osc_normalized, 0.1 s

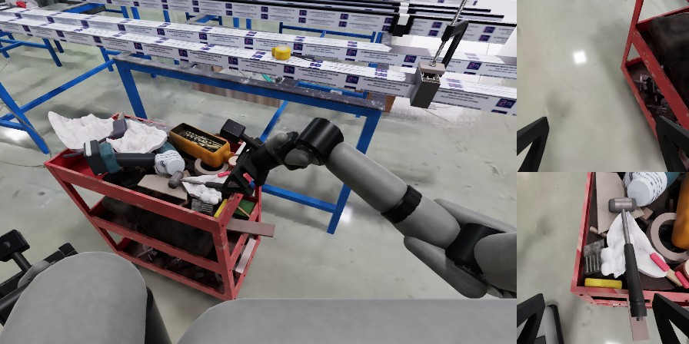R 494 121 -28, 21 70 -69, 96 -29 0, 89. L 309 530 -147, 51 57 -64, 74 -67 0, 89. Base. Camera 62 64 407, 71 0 -70, 0 -100 0

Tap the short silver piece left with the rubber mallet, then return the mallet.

[0.000, 0.000, 0.000, 0.000, 0.000, 0.000, -0.98, 0.000, 0.000, 0.000, 0.000, 0.000, 0.000, -0.98, 0.027, -0.016, 0.003]
